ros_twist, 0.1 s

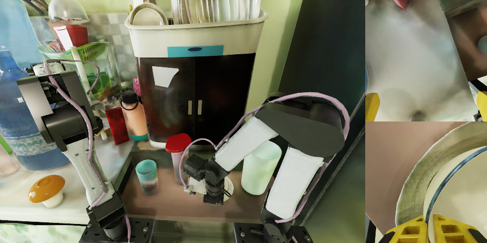R 160 -78 54, 35 -8 -93, 92 -16 36, 4. L 254 405 289, 24 -10 -97, -35 -94 0, 94. Camera -247 -6 633, 85 8 -52, 7 -100 -4

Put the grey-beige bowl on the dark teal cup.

right_twist: {linear: {x: -0.006, y: -0.018, z: 0.052}, angular: {x: -0.09, y: 0.05, z: 0.00}}
right_gripper: {position: 0.000}
left_twist: {linear: {x: 0.000, y: 0.000, z: 0.000}, angular: {x: 0.00, y: 0.00, z: 0.00}}
left_gripper: {position: 0.094}
